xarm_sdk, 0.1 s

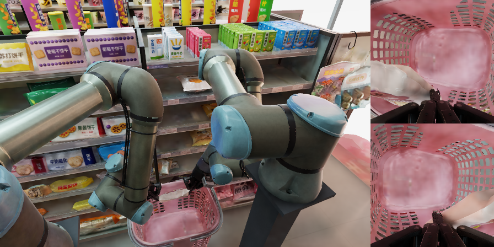R 330 -150 -508, 8 42 -91, 7 90 42, 0. L 344 2 -506, -1 -43 -90, 11 90 -43, 0. Camera -254 84 343, 76 -28 -59, -35 -94 0
right.set_servo_cartesian([329.6, -149.5, -507.6, 155.1, 2.3, 174.5])
right.set_gripper_position(0)
left.set_servo_cartesian([344.4, 2.2, -506.3, -154.6, 2.4, 174.3])
left.set_gripper_position(0)

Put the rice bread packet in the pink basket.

right.set_servo_cartesian([330.5, -147.4, -574.8, 155.1, 3.1, 174.5])
left.set_servo_cartesian([346.0, 4.1, -574.1, -154.6, 3.1, 174.3])
left.set_gripper_position(1)
